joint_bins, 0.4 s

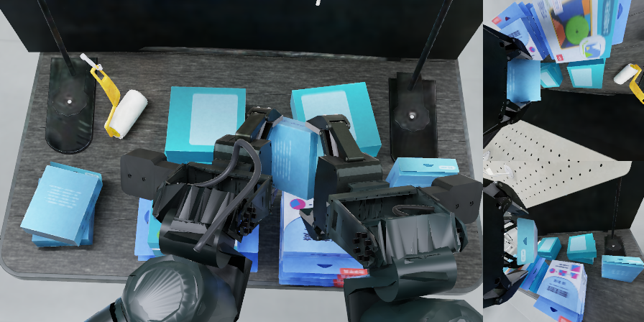R joints -13 -25 45 -123 -118 -45 -60, 472 -45 244, 66 36 -66, -71 2 -71, 106. L joints -21 18 -52 -109 123 -43 54, 505 -4 212, 65 -37 -66, 71 -2 71, 85. Camera 163 29 907, 42 1 -91, 2 -100 0

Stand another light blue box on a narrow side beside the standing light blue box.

127 129 128 132 127 130 130 171 125 129 124 127 131 124 127 171
